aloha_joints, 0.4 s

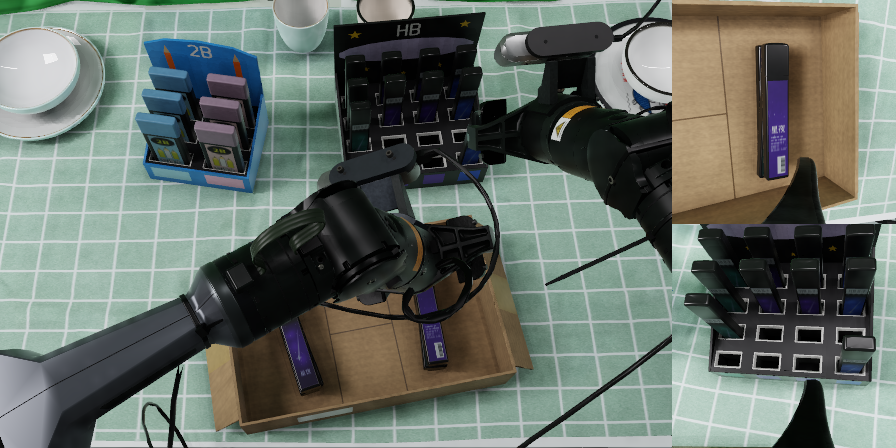R joints 18 86 -70 2 40 6, 391 -164 214, 59 22 -78, 21 -97 -12, 62. L joints -58 102 -95 3 60 -70, 245 -81 193, 24 -37 -90, 12 -91 40, 63. Camera 4 -2 851, 39 2 -92, 1 -100 -1
[-1.014, 1.786, -1.651, 0.054, 1.047, -1.213, 0.63, 0.318, 1.500, -1.230, 0.039, 0.700, 0.113, 0.62]

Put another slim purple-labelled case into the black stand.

[-1.018, 1.810, -1.701, 0.014, 1.070, -1.205, 0.64, 0.276, 1.471, -1.176, 0.089, 0.646, 0.056, 0.63]
